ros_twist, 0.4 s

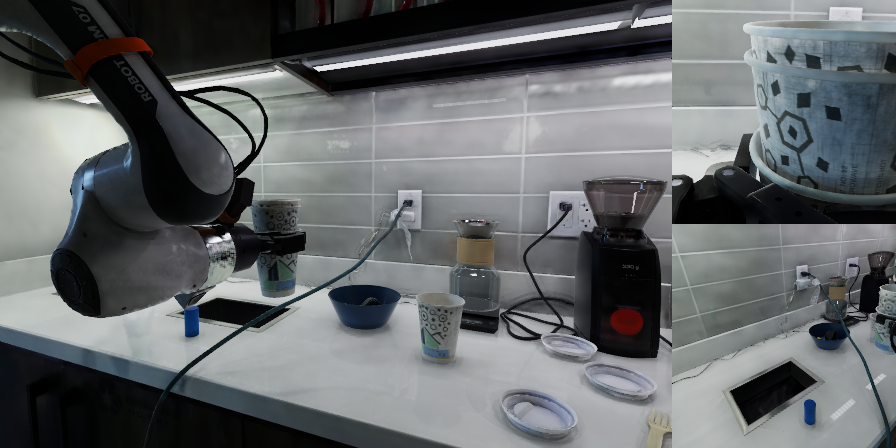R 497 182 235, 84 54 1, 54 -84 2, 84. Camera 250 -406 317, 52 85 -9, 85 -52 0

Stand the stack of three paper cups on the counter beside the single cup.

twist: {linear: {x: 0.148, y: -0.144, z: -0.094}, angular: {x: 0.00, y: 0.01, z: -0.35}}
gripper: {position: 0.084}
